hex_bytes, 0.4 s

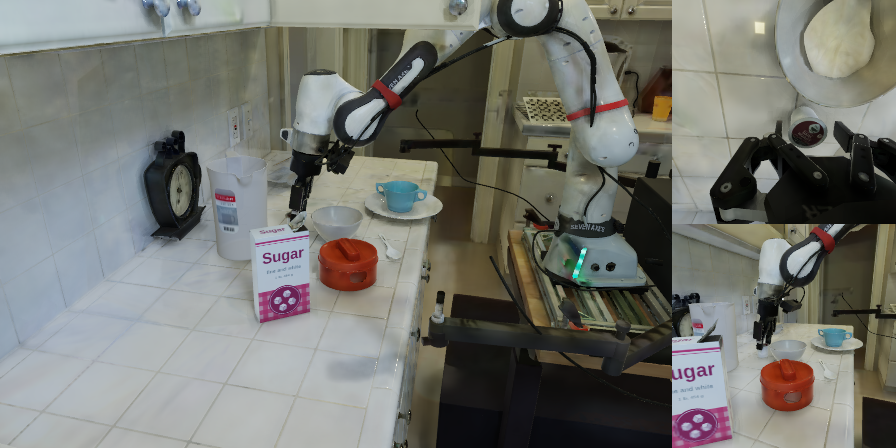R -89 478 1140, -17 99 2, -16 -1 -99, 69. Camera 523, 0 40 92, 100 -1 0

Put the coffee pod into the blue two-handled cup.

8028007FB807809808E1E
